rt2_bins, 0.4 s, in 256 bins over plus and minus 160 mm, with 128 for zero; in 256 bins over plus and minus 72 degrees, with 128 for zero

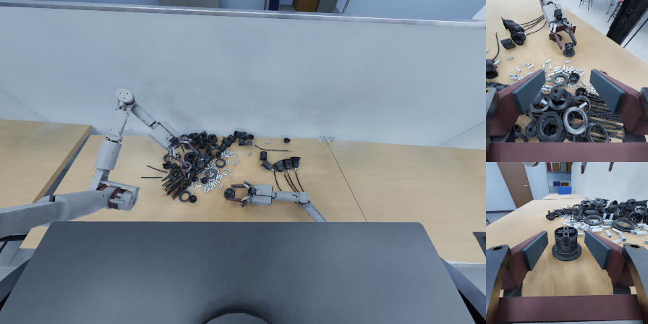R 355 44 34, 15 95 -27, 99 -16 -2, 57. L 473 223 137, -41 -65 -64, -84 54 0, 67. Base. Head 0 60. Camera 117 -2 744, 50 -1 -87, 0 -100 1

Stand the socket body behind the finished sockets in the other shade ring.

0 152 92 148 104 103 138 66 128 128 128 128 128 128 32 128 128 128 128 128
